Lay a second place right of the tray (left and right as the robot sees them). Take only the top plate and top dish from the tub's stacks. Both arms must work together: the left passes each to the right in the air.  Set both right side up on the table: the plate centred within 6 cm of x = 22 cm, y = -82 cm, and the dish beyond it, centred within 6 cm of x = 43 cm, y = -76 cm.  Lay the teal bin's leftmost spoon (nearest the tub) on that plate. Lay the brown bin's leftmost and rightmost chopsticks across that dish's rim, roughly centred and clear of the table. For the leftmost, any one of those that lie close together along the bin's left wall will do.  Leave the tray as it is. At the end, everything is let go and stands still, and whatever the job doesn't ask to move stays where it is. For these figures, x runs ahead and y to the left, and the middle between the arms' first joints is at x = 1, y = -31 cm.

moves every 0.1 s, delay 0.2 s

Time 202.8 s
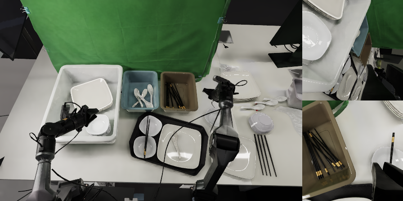C558 R586721400501592539591515462014 L438695356551551569537415537029

R435513526500483516500
R434512523501483516500
R433512520501483515500
R438520516500484514500
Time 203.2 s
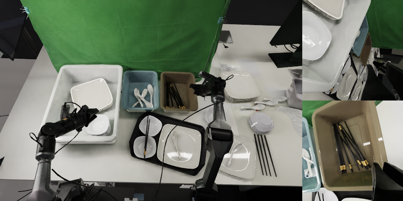C558 R564723410477589539593532480014 L438695356551551569537415537029

R443527513499486512500
R457539510497490508500
R468547508497494505500
R479550509498497503500
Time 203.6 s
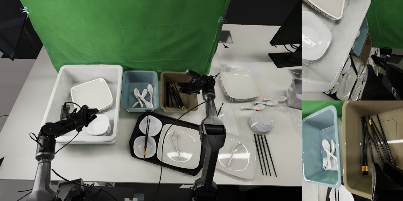C558 R544730414459584534589545495014 L438695356551551569537415537029

R484550508498499501500
R489548506
R491544503
R493539502
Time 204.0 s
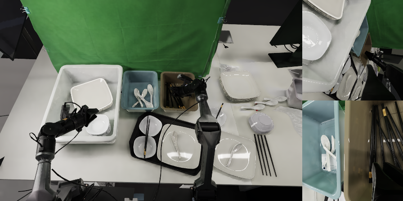C558 R538743416456584531588547498014 L438695356551551569537415537029

R495535501
R497525501
R499517500
R500512500
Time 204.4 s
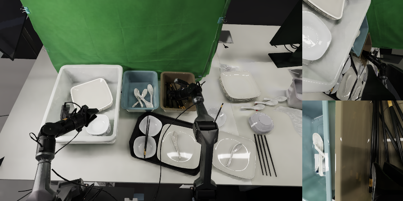C558 R536752416456584531588547498014 L438695356551551569537415537029

R501511500
R501510500
R501510499
R501509499
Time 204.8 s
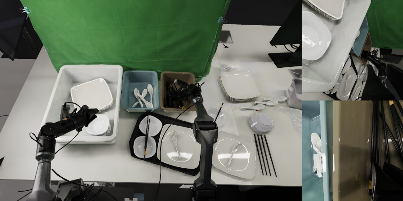C558 R536753417456584531588547498014 L438695356551551569537415537029

R501506499
R500503500
hold
hold
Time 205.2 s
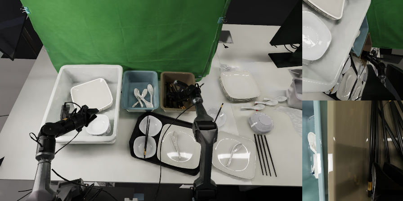C558 R536755416456584531588547497014 L438695356551551569537415537029

hold
R498504499499499500500
R496509497
R495511497500498501500
R495511497
R497508499
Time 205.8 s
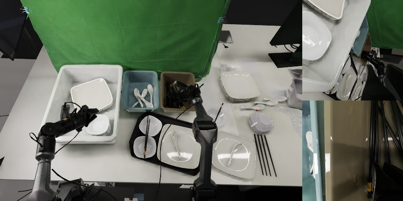C558 R535757416456585530588547497014 L438695356551551569537415537029

R498507499
R499507500
R499506500
R499506500
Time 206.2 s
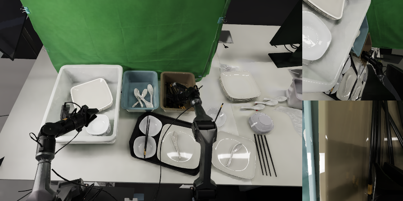C558 R534760415455584530588548498014 L438695356551551569537415537029

R499507500
R499506499
R499506499
R500506498
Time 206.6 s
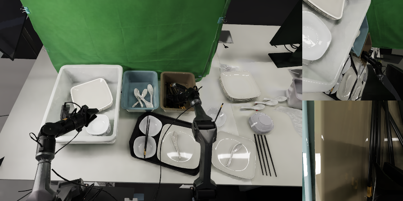C558 R534761416455584531588548498014 L438695356551551569537415537029

R500505497
R500506497
R500506497
R500505498
R500505497
R500505497
R500505498
R500504498
R500504498
R500504498
R500504498
R500504498
R500503498
R501503498
R500503498
R500503498
R500503498
R500503499
R500503499
R500503498
R500503498
R501503499499500500495
R502504498499500500495
R502504498499500500495
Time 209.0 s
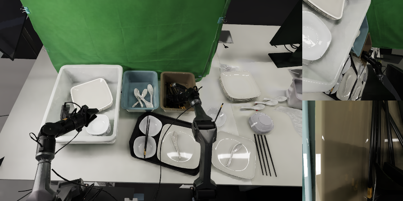C558 R534761416455583531588548498011 L438695356551551569537415537029

R503504499499500500495
R503504499499499500495
R503504499499499500495
R503504499499500499495
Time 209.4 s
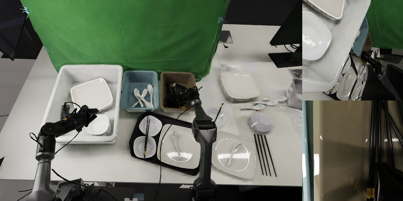C558 R534761416455584531588548498006 L438695356551551569537415537029

R504504500499500499506
R503503500
R503503499
R503503500
R503503500
